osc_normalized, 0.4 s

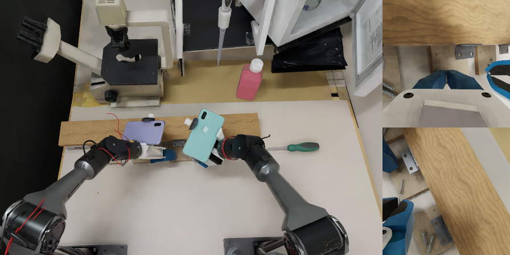R 310 -85 50, 27 42 -87, 89 -46 5, 4. L 320 4 26, 24 -59 -77, -8 -80 59, 1. Camera 31 -43 973, 38 -2 -92, -4 -100 1

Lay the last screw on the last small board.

[0.000, 0.137, -0.013, 0.105, -0.016, -0.042, 0.97, 0.002, 0.003, 0.000, 0.000, 0.000, 0.000, 0.95]
